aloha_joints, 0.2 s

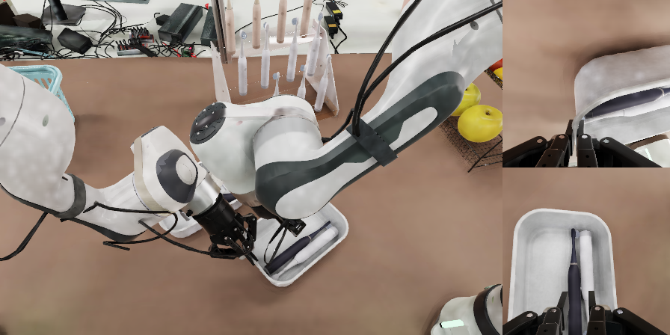R joints -2 28 71 -128 -35 107 144, 199 -164 129, -1 -42 -91, -78 -56 27, 24. L joints -73 31 5 -119 -86 143 -23, 158 -76 63, -40 -54 -74, 57 -78 27, 8. Camera -111 -69 769, 59 -1 -80, -2 -100 0
[-1.269, 0.540, 0.086, -2.085, -1.493, 2.493, -0.409, 0.08, -0.038, 0.492, 1.233, -2.233, -0.617, 1.872, 2.513, 0.27]

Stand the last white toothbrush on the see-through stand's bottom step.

[-1.268, 0.548, 0.084, -2.084, -1.494, 2.489, -0.408, 0.00, -0.084, 0.479, 1.240, -2.283, -0.632, 1.915, 2.499, 0.27]
